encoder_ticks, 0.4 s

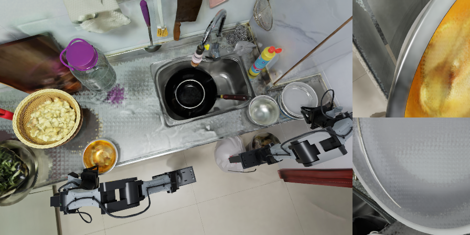R joints -80 85 56 -57 -44 6, 161 -459 135, 69 8 -72, -72 -6 -69, 18. L joints 84 119 87 -64 30 16, 122 584 66, 49 -14 -86, 80 -31 51, 63. Camera 56 207 1085, 23 -6 -97, -25 -97 0
1142,3020,2691,1395,1549,2121,18,3004,3406,3040,1320,2392,2229,63

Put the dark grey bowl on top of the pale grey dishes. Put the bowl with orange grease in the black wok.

1292,2962,2704,1387,1623,2286,17,2989,3434,3038,1322,2395,2216,64
